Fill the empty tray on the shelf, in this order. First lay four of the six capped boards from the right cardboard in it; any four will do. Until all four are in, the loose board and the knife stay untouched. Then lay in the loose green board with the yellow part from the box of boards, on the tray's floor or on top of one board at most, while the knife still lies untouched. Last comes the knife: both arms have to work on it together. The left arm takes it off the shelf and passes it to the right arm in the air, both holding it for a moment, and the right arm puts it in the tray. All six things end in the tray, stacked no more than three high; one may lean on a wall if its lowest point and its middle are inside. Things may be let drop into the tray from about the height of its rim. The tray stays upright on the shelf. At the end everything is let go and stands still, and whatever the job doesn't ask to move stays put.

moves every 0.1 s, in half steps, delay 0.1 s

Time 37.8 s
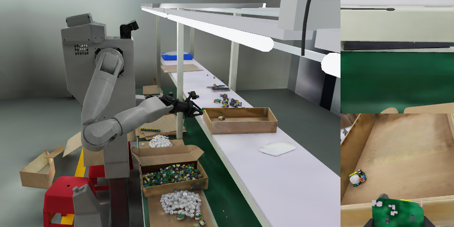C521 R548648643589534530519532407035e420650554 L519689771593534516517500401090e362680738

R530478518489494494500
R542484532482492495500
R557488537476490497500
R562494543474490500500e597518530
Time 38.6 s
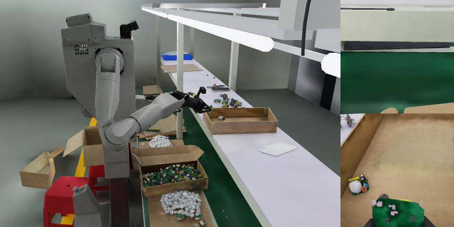C521 R562649654585542531529510405035e445653561 L519689771593534516517500401090e362680738

R576510549477492507500e601518555
R582518550480494511500e604514560
R583528555482496515500e606512564
R565520542486496512500e586500547
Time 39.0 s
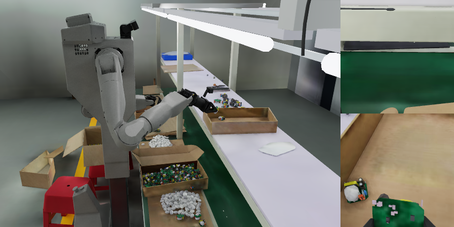C521 R573654660582550528532501405035e457655567 L519689771593534516517500401090e362680738

R542506528493498507516e558496529
R525492512498500502516e531496513
R510490499500500498512
hold
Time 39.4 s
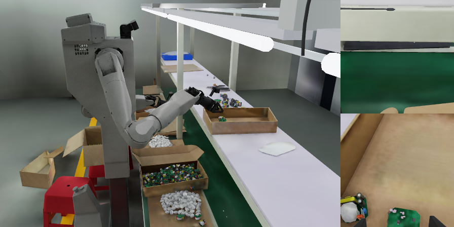C521 R577653663581552527532500405049e464655571 L519689771593534516517500401090e362680738

hold
hold
hold
R474492486501500494500
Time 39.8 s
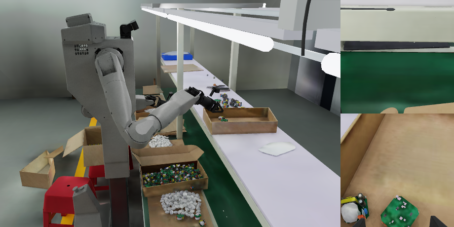C521 R577653663581552528532500405049e461654568 L519689771593534516517500401090e362680738

R450484470504500486500
R433482462505500482500
R452496469501500490500
R450500470501500492506
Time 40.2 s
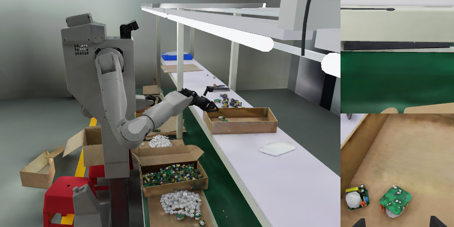C521 R567650658585544529532500405049e453650561 L519689771593534516517500401090e362680738

R446490466503500490506
R433486462503500490500
R446506470
R447504472499500496505
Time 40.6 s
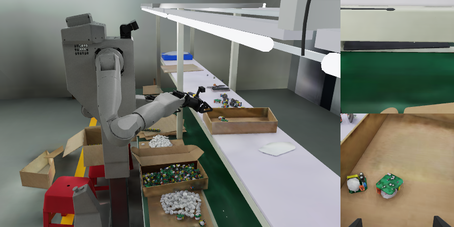C521 R557648652587539530532500405054e444642551 L519689771593534516517500401090e362680738

R440494467501500494505
R435492462501500494500
R440504469e452426453
R444502472500498498506e456426457
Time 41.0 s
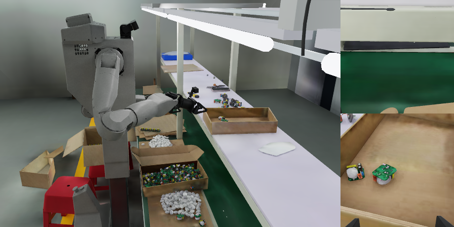C521 R550646646589534529531499405058e437632544 L519689771593534516517500401090e362680738

R445502476501498496506e459426462
R447502478e465424465
R451502479e466430469
R454502483500498498500e467442475
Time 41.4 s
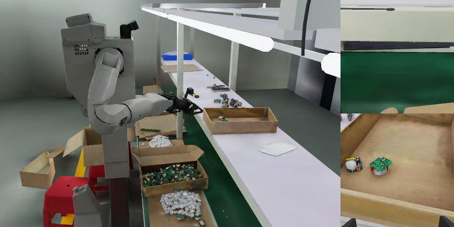C521 R543645642590532529531500405063e431622539 L519689771593534516517500401090e362680738

R460504486e466456481
R463506489e466470487
R467504489e463484493
R471506492502500500500e460498498
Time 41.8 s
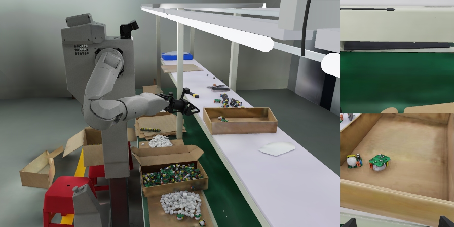C521 R539644640590532530532499405063e427618537 L519689771593534516517500401090e362680738

R475506492
R482508495
R492506497
Re489510504
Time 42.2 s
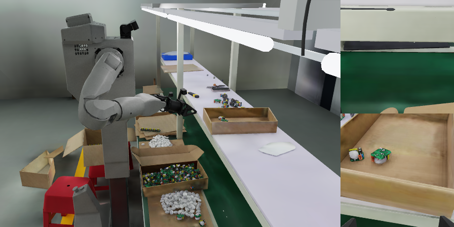C521 R536646640590532530532500405063e422618536 L519689771593534516517500401090e362680738

Re492510503
hold
hold
hold
